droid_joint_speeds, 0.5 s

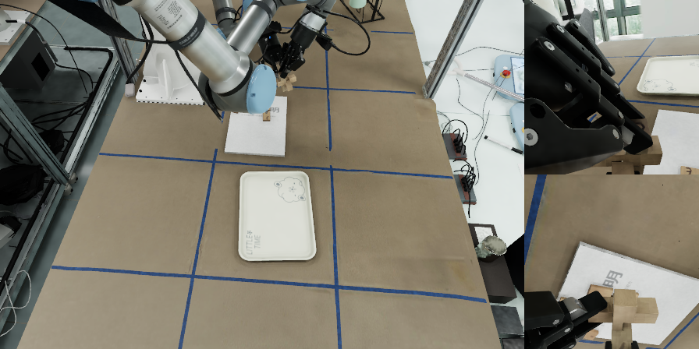R joints 37 -30 80 -139 122 23, 417 -119 162, -44 -35 -83, 39 -90 17, 20. L joints -19 -131 -70 -175 -82 -8, 420 -95 117, 41 -80 -43, -91 -38 -15, 20. Camera 409 -1138 998, -4 57 -82, 100 6 0

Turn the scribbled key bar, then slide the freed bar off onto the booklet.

[0.00, 0.00, 0.14, -0.13, 0.00, 0.00, 1.00, 0.00, 0.00, 0.00, 0.00, 0.00, 0.00, 1.00]
